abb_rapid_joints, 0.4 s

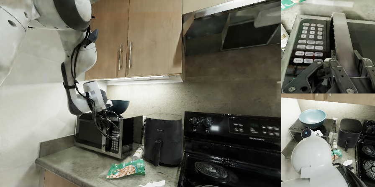R joints -3 9 20 -129 -38 164 50, 612 200 197, 50 2 -87, -3 100 0, 33. Camera -25 -306 391, 92 38 8, 37 -93 4
MoveAbsJ [-3.1,8.9,20.2,-129.0,-37.8,164.0,49.5], vmax, fine, tool0;
g_MoveTo 32.6;

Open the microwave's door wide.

MoveAbsJ [-1.2,5.5,20.5,-132.0,-39.0,161.7,55.8], vmax, fine, tool0;
g_MoveTo 0.0;
